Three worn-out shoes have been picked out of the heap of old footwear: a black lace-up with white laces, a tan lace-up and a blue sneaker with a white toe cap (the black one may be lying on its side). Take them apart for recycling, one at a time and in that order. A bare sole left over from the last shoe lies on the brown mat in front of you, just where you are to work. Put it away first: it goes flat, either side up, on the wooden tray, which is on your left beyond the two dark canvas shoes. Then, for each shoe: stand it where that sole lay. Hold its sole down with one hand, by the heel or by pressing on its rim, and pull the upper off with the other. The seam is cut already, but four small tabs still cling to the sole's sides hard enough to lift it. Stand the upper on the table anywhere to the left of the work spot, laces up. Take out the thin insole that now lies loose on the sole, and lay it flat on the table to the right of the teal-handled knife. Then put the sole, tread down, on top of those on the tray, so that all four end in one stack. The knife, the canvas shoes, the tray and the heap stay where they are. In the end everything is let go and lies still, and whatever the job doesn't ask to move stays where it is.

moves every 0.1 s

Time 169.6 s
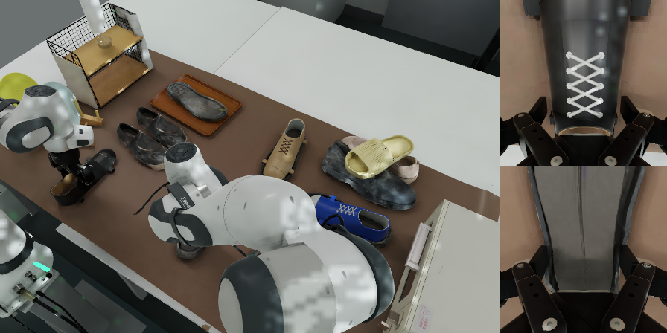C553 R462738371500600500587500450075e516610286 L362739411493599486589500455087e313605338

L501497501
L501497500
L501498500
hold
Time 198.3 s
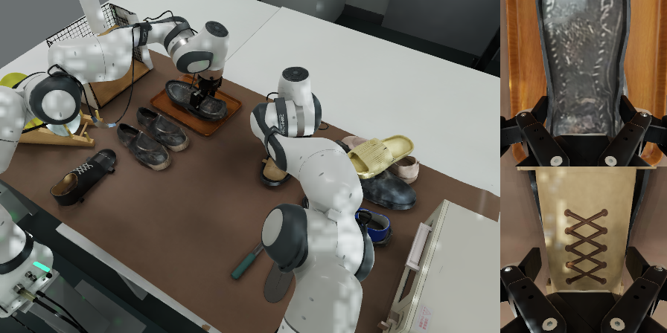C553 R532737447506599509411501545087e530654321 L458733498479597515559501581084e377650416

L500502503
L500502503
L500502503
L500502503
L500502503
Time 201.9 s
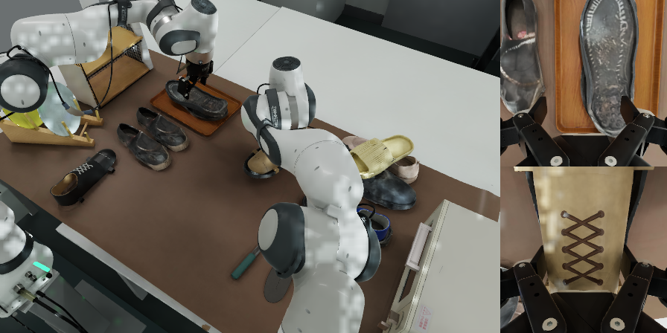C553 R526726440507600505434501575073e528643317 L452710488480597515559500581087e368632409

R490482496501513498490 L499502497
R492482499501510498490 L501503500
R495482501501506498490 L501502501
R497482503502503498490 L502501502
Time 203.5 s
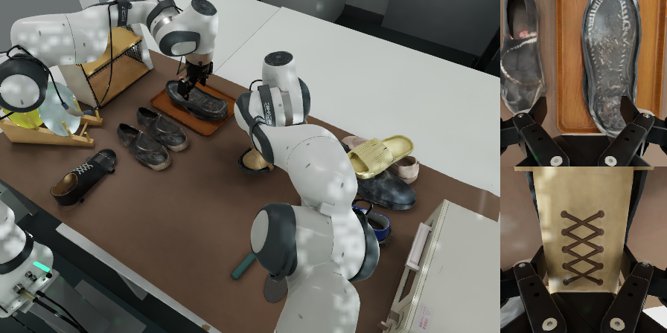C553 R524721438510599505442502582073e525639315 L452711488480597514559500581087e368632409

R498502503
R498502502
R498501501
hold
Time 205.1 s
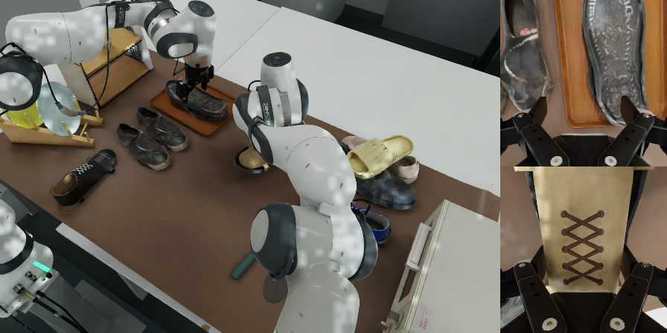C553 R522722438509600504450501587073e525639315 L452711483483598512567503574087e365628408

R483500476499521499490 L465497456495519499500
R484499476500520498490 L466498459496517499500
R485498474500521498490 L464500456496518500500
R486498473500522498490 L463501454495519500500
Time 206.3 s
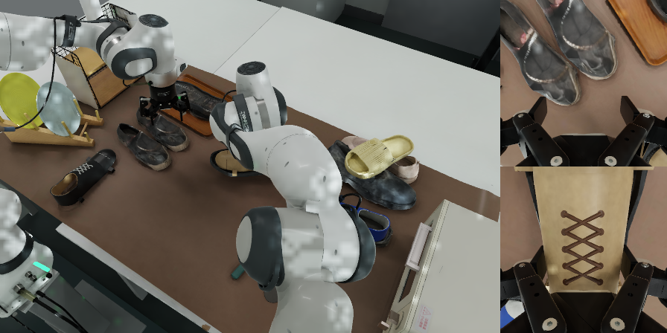C553 R508724424508600496503503600073e520630310 L434710451492600498596508527087e349607382

R489499477502523497490 L463503460498517500500
R491499478502521498490 L465503465499516500500
R490499478502521498490 L463503464499516500500
R490500477502522498490 L462503463499517500500
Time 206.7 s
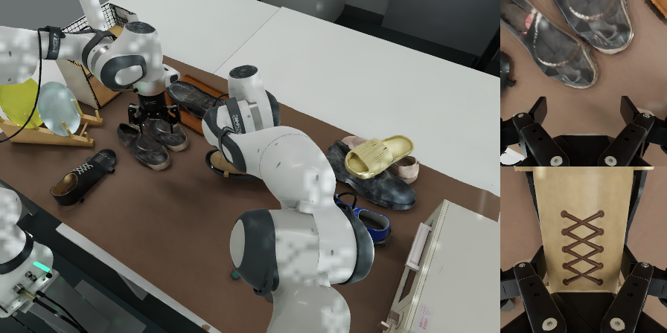C553 R502724419508599494524504597073e518627308 L427710438493599492600507506087e348603367

R492500479502521498490 L464502468499515500500
R491500478502522498490 L462502465498516500500
R490499477502523498490 L462501461497517500500
R491499479502521498490 L465501463497515500500
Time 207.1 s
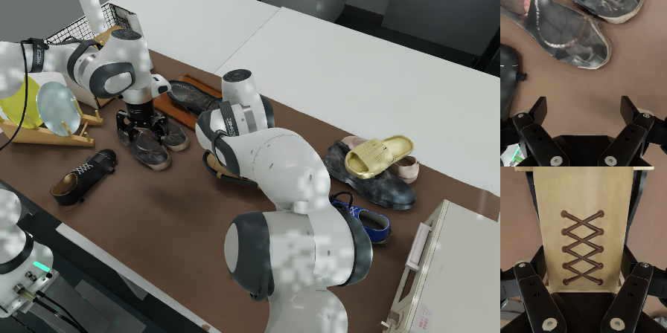C553 R498725414507599492542504591073e516625306 L420710428493599488599505487087e347602354

R491499478502521498490 L465501461497516499500
R490499478502523498490 L464501459497517499500
R492499479502521498490 L466501463497515499500
R491499479503522498490 L465501461497516499500e478505454
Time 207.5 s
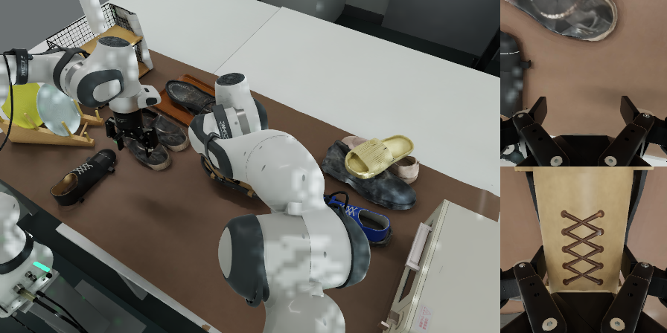C553 R493725410506599490558504581073e514622304 L413710417492598483595502469087e343603344

R491499478503523498490 L464501459497517499500
R492499479503521498490 L467501462497515499500
R491499476502524498490 L474502473499509499500
R489499474502526498490 L481502485501504499500
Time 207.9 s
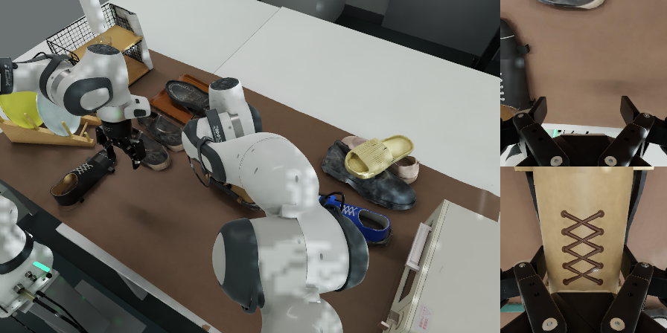C553 R489726406505599489571504570073e513620302 L408710409490598480590500456087e339603337

R487499473502529498490 L486502492
R485499472502530497490 L488503495
R485499471503531497490 L489503496
R485499471503531498490 L490503496
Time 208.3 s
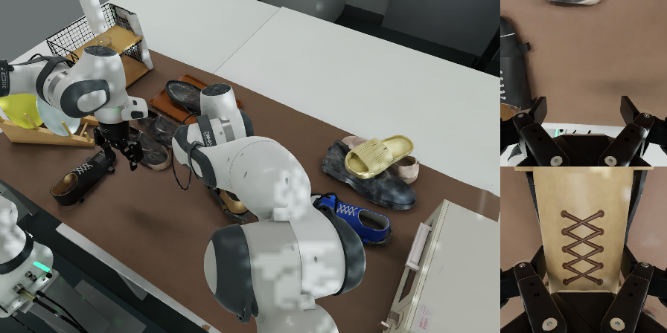C553 R482726398502599487589504545073e510617299 L406710408490598481589500454087e338604335

R486499471503532498490 L491502497
R488499470503532498490 L494501498
R488499471503532498490 L497500499
R488499471503532498490
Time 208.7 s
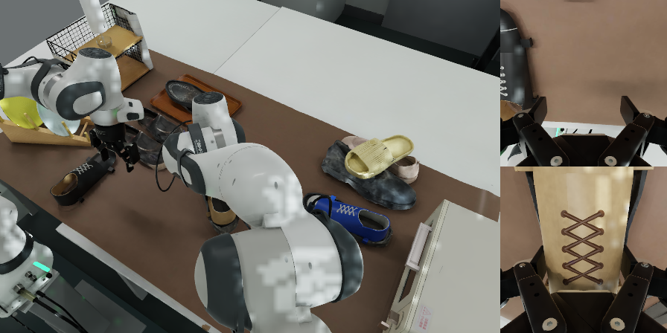C553 R475727391499599487598503518073e508614295 L404710407490598481589500455087e337605332

R488500472503532498490
R489500473503532498490 L502501502
R491500475503531498490 L502501502
R492500476503532498490 L502502502
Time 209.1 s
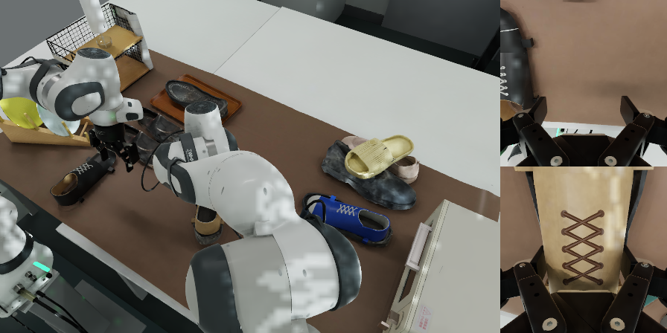C553 R469728385496599487599502489073e506612291 L404710407491598482589500455087e337605331

R494500479503532498490 L502502501
R495501480503532498490 L502502501
R494504480503526498490 L501501501
R494506480503520499490 L501501500
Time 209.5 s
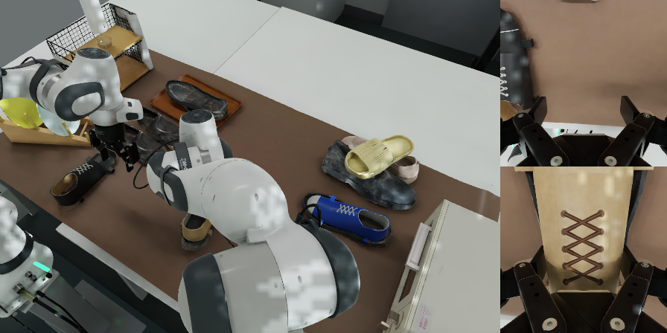C553 R465730380494599488594501465073e504610288 L404710407491598483589500455087e337605331

R496505483503514499490 L501501500
R500507487503510499490 L501501500
R503507491503507499490
R504507494503506499490
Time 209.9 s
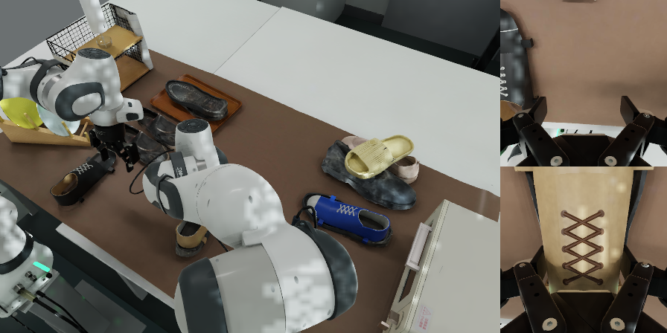C553 R462733376494599488591501459073e503610287 L404710407491598482589500455087e337605332

R505507495503506499490
R505505497503505499490
R505506498503505499490 L502499501
R505507499502505499490 L501499501
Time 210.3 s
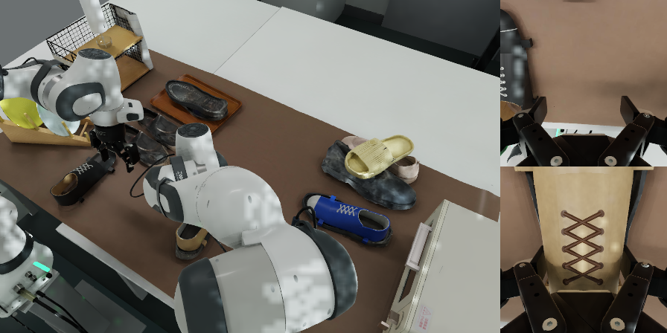C553 R462735375494599489591501459073e503610287 L404711407491598482589500455087e337605332

R505508500502505499490 L501499501
R505506501502505499490
R504505502503504499490
R504504502503504499490
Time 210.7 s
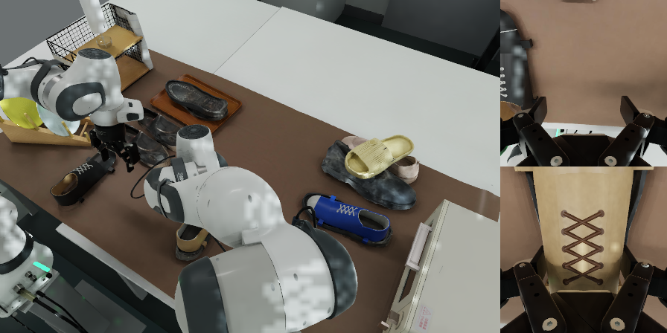C553 R462736375494599488591501458073e503610287 L404710407491598482589500455087e337605332

R504503501503504499490
R505503501502504499490
R505503501502504499490
R505502501502504499490
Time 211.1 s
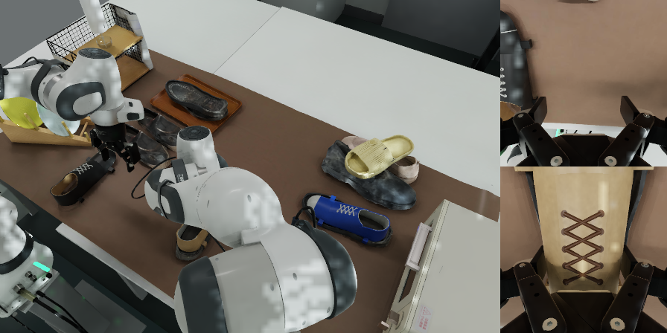C553 R463737375494599490590501457073e503610287 L404710407491598482589500455087e337605332

R504501500502503499490
R504500499
R504499499
R504499499
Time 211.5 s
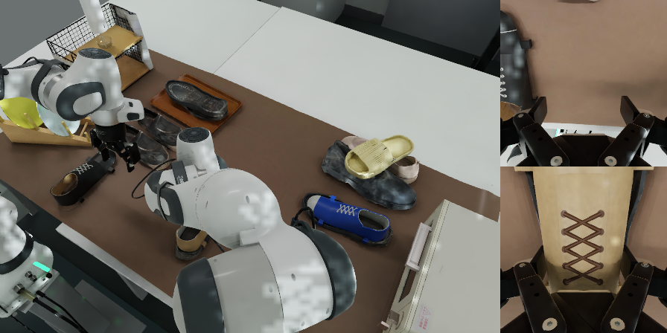C553 R463737376494599491589501454073e503610287 L404710407491598482589500455087e337605332

R503499498
R503499498
R502499498
R501499498
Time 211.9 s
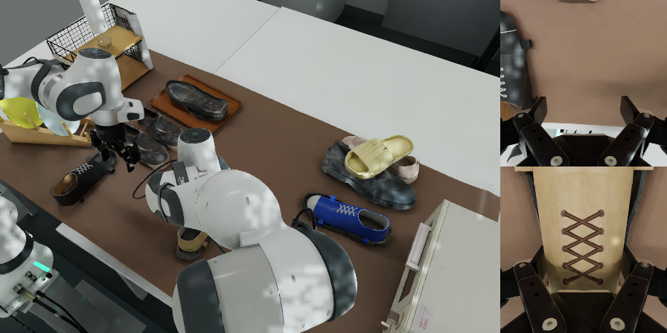C553 R464737375494599492589501454073e503609286 L404710407491598482589500455087e337605332

hold
hold
hold
hold
R499499500499499500514
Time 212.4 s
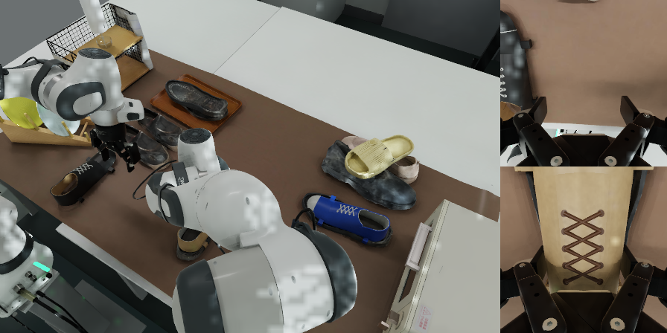C553 R464737375494599492589501454073e503609286 L404710407491598482589500455087e337605332

R499499500499499500514
R499499500499499500514
R499499500499499500510
hold
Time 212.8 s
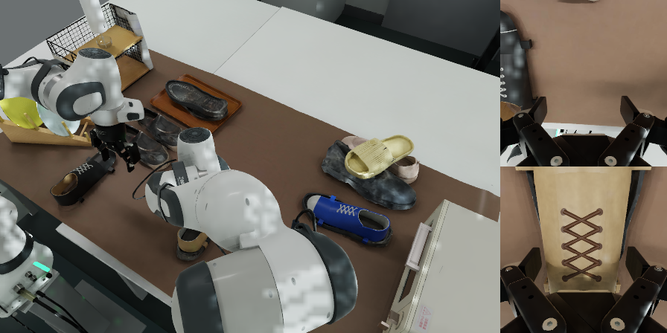C553 R464736375495599491589501455087e503609285 L404710407491598482589500455087e337605332

R499502501
R498503501
R498503502
R498503502
R498503502
R499503502
R499503502
R499503502
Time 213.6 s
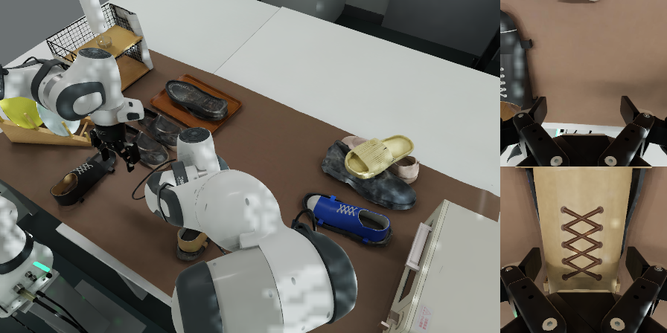C553 R464736375495599491589501455087e503609285 L404710407491598482589500455087e337605333

R496496495501500500500
R493489488
R490487480506500497500 L513502493
R490486474509501495500 L526505486
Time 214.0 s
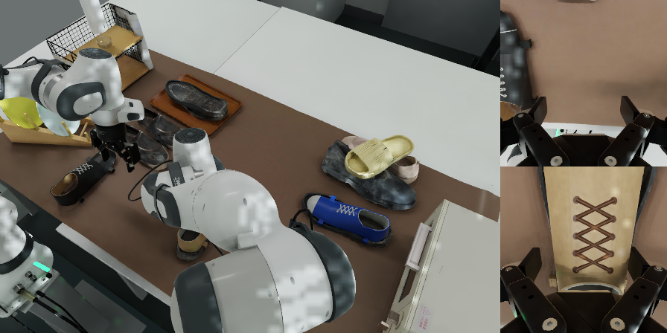C553 R461736374494599491590501457087e502609285 L405710406490598482589500454087e337605333

R492486468513502493500 L538507480
R498489472512503493500 L534507483
R499490470514503493500 L539508481
R500491470515503492500 L542510480498498497500
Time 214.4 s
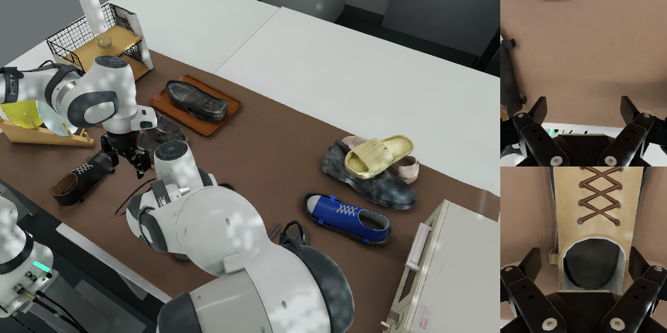C553 R456733367499600500590501456087e500605276 L413711401488598483588503453087e339604335

R499492469516503492500 L548511477498498497500
R501493473513502493500 L539509480498498497500
R501492473514502493500 L541509479498498497500
R501491473515502493500 L542509478498498497500
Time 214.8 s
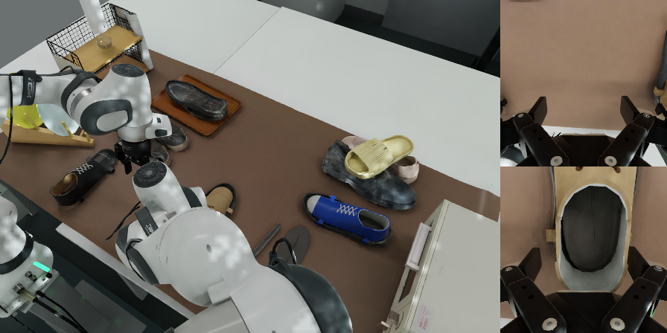C553 R454733362505599509590500456087e498603269 L422713397488598483588502452087e342603339

R500491472516503493500 L545510477498498498500
R501492475513502495500 L538509480498498498500
R502491477513502495500 L534509483
R504491481512502496500 L529508487
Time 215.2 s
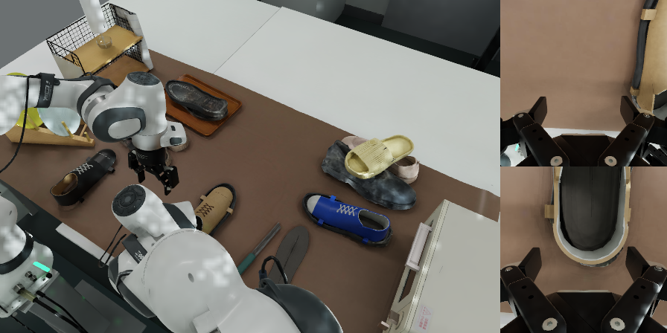C553 R451732355511597520590499456087e496602262 L433715390490598481588500453087e345603345

R504491483512502496500 L526508490
R504492484510502497500 L523507491
R504493486509502497500 L520506493
R505493489509502498500 L516506495
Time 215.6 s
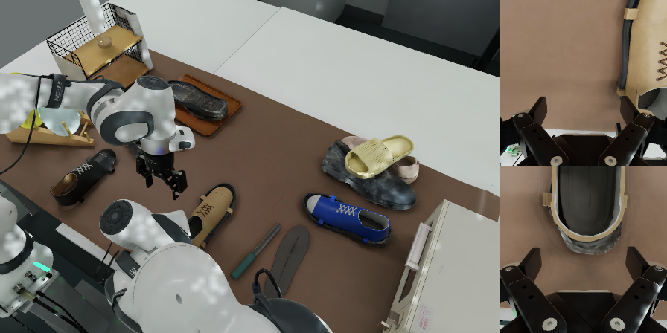C553 R450731352514596525589498455087e495601257 L438716387490598480588499453087e347603349

R505493490508502498500 L514506496
R505494490508501498500 L513506496
R505494491508501498500 L513506496
R505493491508501499500 L514506496
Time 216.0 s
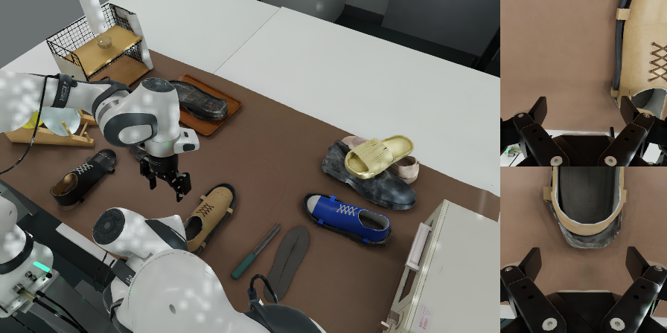C553 R449731350516595528589498455087e495601256 L441716386490597480588499453087e348603352

R506493492507502499500 L511505497
R507493494507502500500 L509505498
R508494495506502500500 L506505500
R508495496506501500500 L505505501
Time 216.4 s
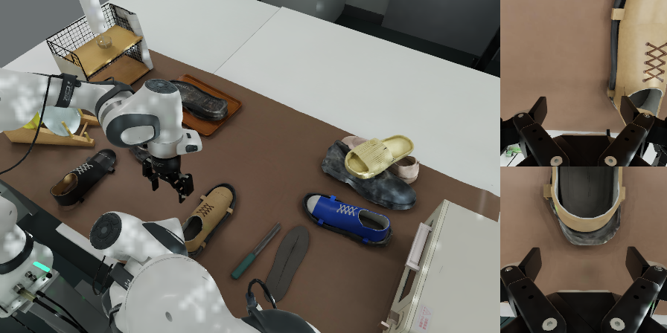C553 R449731349517594529589498455087e495601254 L442717385490597480588499453087e349603353

R507495496506501500500 L504504501
R507495496505501500500 L504504500
R507495496505501500500 L504504499
R506494497504501499500 L503503498
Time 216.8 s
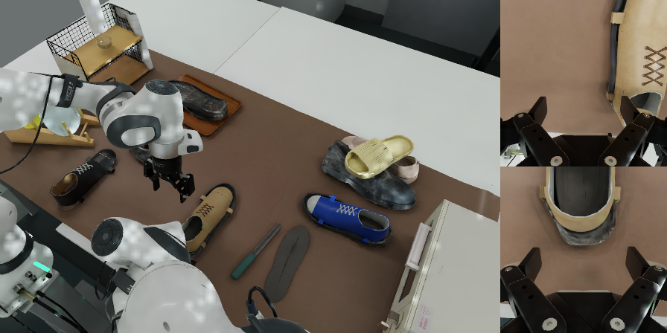C553 R450731348517593532589500454087e495601252 L443717385491598481589500454087e349603354

R503495499 L502502498
R500497500
R498500501
R498502501
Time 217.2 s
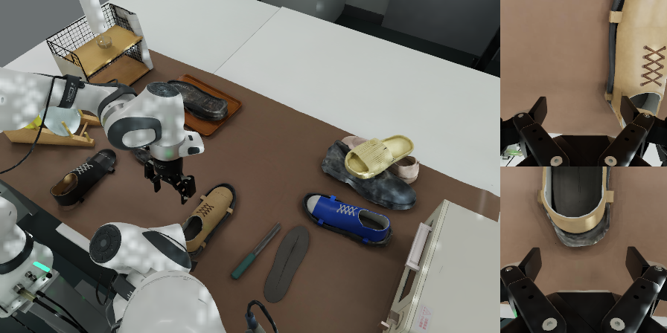C553 R451729348518592535589500454087e495601248 L443718385491598481589500454087e349603355

R498503501
R498503501
R498503501
R498503501
R498503501
R498503501
R498502501
R498501502
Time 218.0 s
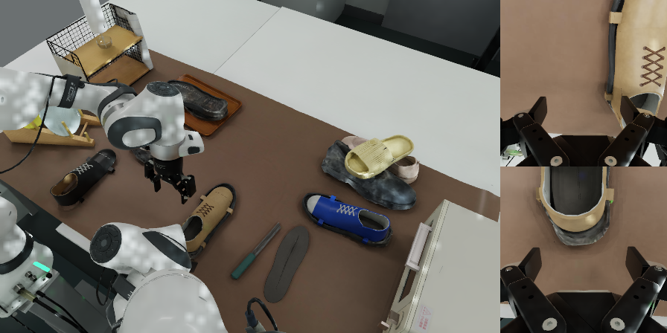C553 R451730348518592534589500454087e495601249 L444718385491598481589500454087e349603355

R498500502
R499499502
hold
hold
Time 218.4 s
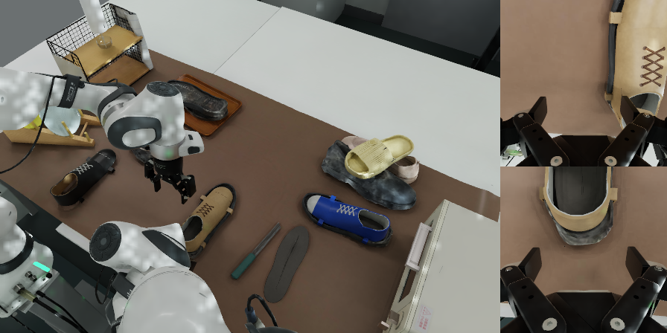C553 R450730348517593534589500454087e495601250 L444718385491598481589499454087e349603355

hold
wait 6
L512500493
L525500486
L535500481500501500500
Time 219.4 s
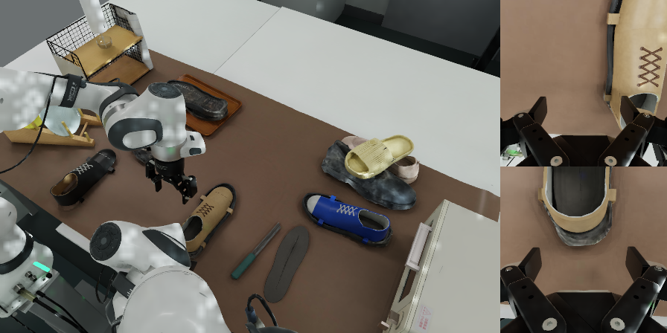C553 R451730348518593533589500454087e495601250 L445717384490598484589501454087e350603356

L545502475
L550504473497501499500
L545505477495500499500
R502507504 L540513478494500498500
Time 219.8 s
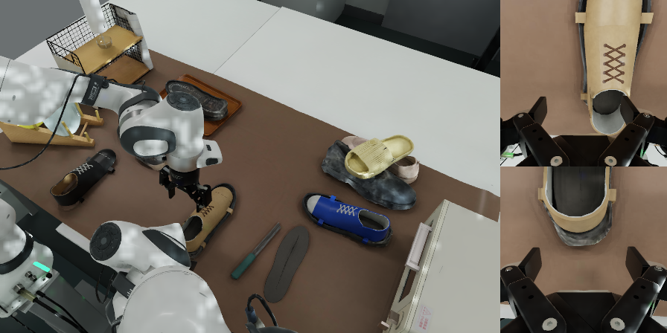C553 R451730348518593533589500454087e495601250 L455717378489599487588503452087e354604364

R503514508 L536521480494500499500
R503520510 L525530483495499499500
R500524509498501502500 L518534485495499499500
R496524508498501503500 L511533489496499499500
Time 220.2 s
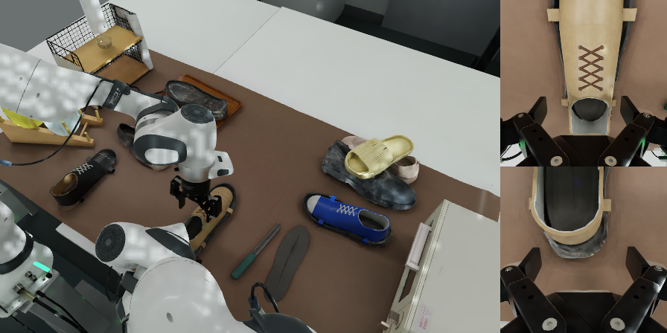C553 R454733351520592535588498453087e495601254 L461724374489598484587502452087e360608376

R493518506498501504500 L508524494497499499500
R492515505498501504500 L505520495498499499500
R493513504499500503500 L504517495
R494511503 L503516495
